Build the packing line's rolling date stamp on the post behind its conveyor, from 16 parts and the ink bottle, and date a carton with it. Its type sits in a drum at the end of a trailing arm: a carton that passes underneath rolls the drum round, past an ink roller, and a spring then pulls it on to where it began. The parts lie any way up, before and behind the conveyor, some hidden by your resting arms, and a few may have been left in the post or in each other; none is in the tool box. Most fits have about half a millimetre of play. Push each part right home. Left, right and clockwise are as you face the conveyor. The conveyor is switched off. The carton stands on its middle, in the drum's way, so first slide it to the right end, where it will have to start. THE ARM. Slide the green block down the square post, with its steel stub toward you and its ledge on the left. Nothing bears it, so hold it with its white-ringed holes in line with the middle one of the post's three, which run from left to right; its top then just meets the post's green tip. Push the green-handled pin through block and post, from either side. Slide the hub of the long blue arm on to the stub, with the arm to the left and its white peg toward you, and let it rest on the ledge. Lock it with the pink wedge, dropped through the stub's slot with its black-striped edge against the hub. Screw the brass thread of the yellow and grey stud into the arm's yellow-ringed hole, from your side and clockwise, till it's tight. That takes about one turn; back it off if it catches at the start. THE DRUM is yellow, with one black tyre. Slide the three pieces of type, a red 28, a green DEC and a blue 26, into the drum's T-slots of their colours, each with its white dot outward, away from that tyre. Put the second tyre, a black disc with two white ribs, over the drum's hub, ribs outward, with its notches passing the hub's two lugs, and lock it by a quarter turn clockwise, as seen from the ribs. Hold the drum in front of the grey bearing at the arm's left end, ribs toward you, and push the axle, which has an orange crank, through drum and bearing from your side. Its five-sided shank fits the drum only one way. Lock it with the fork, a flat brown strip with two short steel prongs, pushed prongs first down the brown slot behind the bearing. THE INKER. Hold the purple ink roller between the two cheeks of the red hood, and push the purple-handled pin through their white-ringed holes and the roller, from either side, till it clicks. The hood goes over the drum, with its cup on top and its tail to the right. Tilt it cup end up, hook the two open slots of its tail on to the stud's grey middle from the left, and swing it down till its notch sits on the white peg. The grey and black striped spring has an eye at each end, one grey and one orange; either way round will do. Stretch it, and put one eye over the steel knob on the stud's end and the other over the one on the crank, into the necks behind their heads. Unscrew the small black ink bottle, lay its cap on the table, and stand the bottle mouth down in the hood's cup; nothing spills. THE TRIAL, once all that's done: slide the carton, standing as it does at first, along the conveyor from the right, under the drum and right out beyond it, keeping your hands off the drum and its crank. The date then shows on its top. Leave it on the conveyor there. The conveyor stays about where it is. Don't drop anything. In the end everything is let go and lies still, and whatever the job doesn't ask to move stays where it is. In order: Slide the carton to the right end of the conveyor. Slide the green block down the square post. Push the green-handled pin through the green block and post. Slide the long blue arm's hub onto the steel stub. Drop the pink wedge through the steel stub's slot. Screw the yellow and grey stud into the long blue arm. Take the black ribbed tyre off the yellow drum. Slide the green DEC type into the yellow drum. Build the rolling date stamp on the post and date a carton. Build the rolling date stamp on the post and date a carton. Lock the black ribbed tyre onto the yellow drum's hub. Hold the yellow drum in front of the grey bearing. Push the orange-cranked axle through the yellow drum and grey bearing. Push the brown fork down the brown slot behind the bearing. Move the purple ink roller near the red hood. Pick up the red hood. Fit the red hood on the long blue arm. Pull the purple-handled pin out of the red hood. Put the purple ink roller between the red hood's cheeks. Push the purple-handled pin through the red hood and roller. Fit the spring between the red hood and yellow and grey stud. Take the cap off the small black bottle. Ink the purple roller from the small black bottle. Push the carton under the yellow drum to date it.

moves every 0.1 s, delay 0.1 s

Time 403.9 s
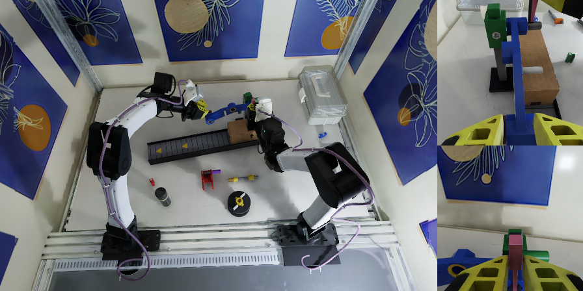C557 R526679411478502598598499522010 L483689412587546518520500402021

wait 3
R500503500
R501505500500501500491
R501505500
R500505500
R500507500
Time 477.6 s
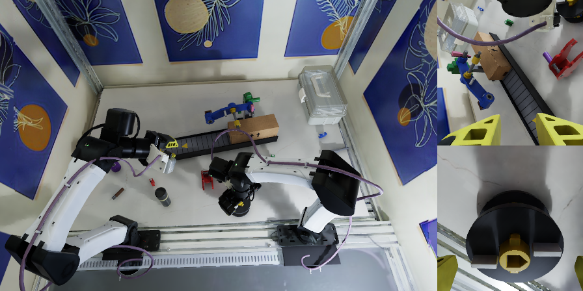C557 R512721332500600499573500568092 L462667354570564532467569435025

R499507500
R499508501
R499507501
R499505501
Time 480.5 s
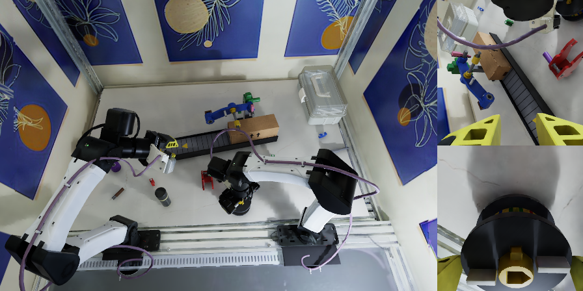C557 R512720332503600498574500567083 L462667354570564532467569435025

R500485500
R499486501502500503490
R498486501502500503490
R498486502502500503490
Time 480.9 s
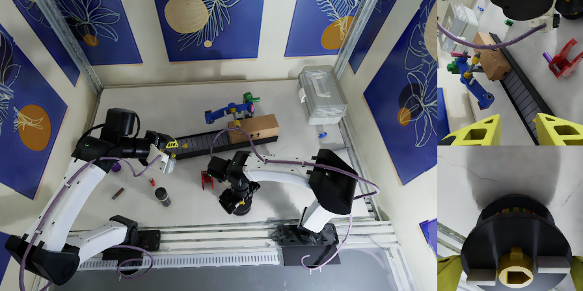C557 R512720331504600497574499567083 L462667354570564532467569435025

R498486502502499503490
R498489501502499503490
R500494501
hold
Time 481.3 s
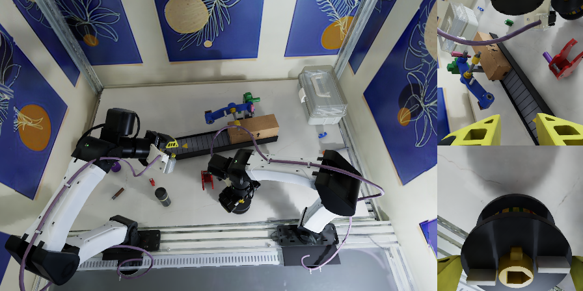C557 R512716332501600499574500567083 L462667354570564532467569435025

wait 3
R500506501
R500511500
R500514500
R500517500
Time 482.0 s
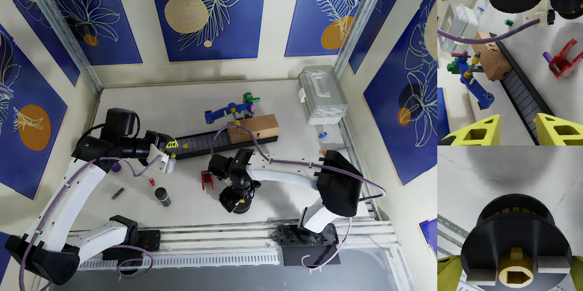C557 R512716332501600499574500567083 L462667354570564532467569435025

R500518500500500499490
R499519500
R499520500
R500522500
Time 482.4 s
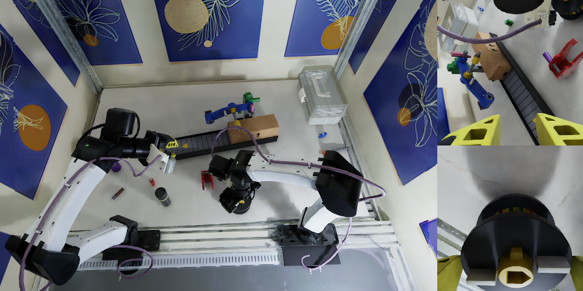C557 R512718332500600499574500567083 L462667354570564532467569435025

R501521499
R500518500
R500515500
R500514500499503499490
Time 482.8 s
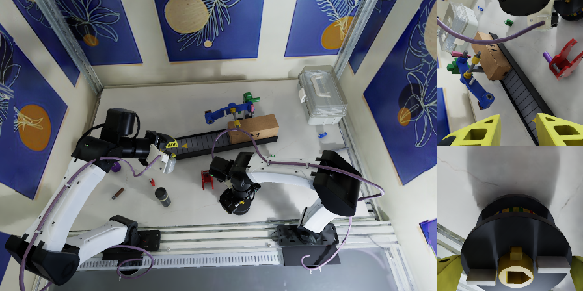C557 R512720332500600499574500567083 L462667354570564532467569435025

R501514500499505498490
R502514500499507498490
R502514499498508498490
R502513499499507498490
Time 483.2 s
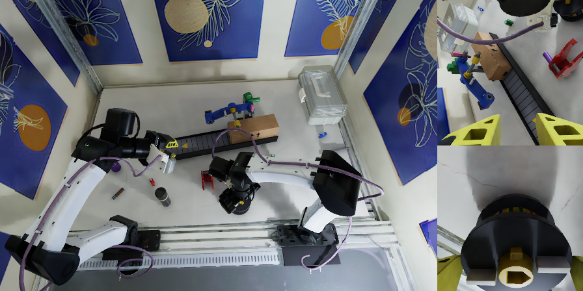C557 R512720332500600500576500565083 L462667354570564532467569435025

R502513499499505498490
R502513499499503498490
R502513499498503498490
R502514499498502498490
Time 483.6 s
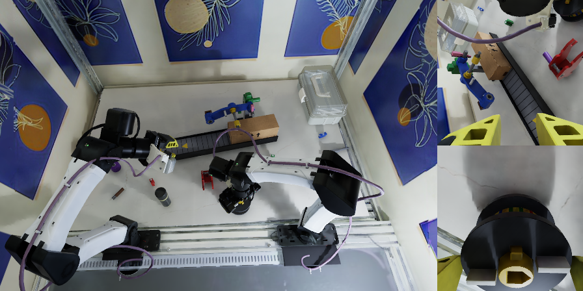C557 R512720332500600500578500563083 L462667354570564532467569435025

R501512499
R500507499
R499502500
hold
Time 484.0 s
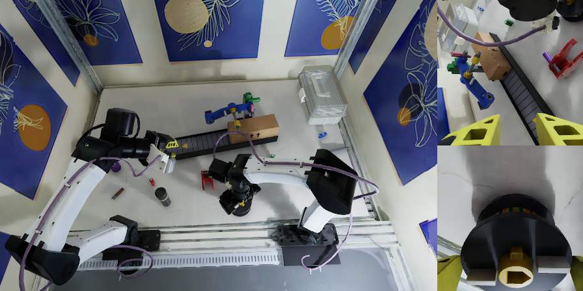C557 R512723332502600499579499562083 L462667354570564532467569435025

hold
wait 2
R501501499500501500490
hold
R500501499500502500490
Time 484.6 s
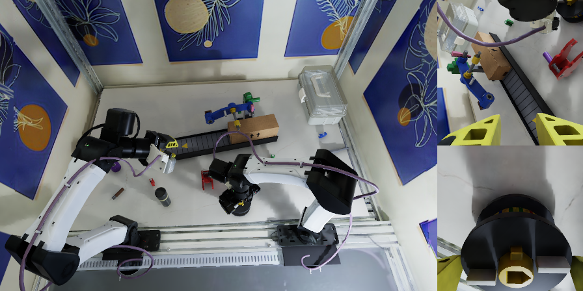C557 R512723332502600499579499562083 L462667354570564532467569435025

R500500500500503500490
R500500500500504500490
R500500500500505500490
R500500500500504500490
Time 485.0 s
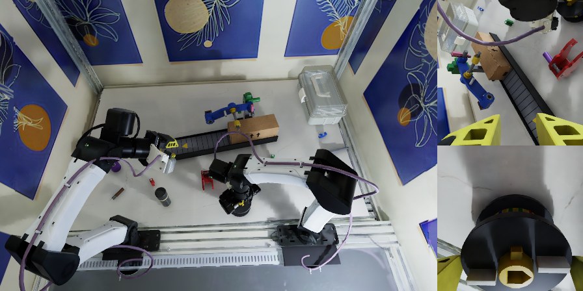C557 R512724332502600499580499560083 L462667354570564532467569435025

hold
hold
hold
R500500500500502500490
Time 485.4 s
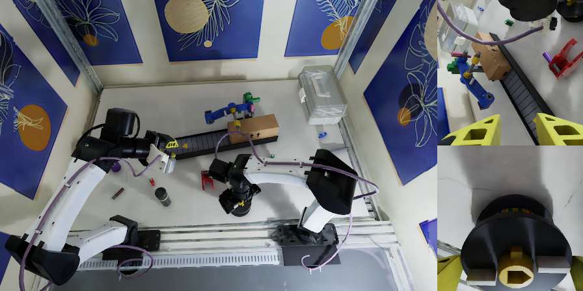C557 R512724332502600499582499557083 L462667354570564532467569435025

hold
R500500500500503500490
R500500500500504500490
R500500500500503500490
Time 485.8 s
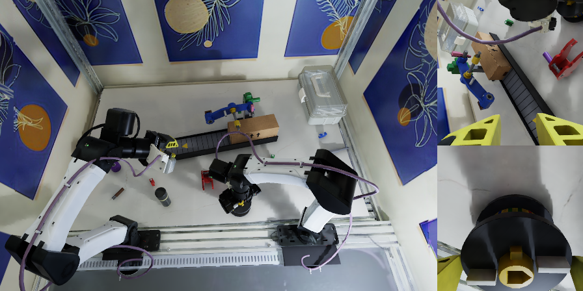C557 R512724332502600499583499556083 L462667354570564532467569435025

hold
hold
hold
R500500500500502500490
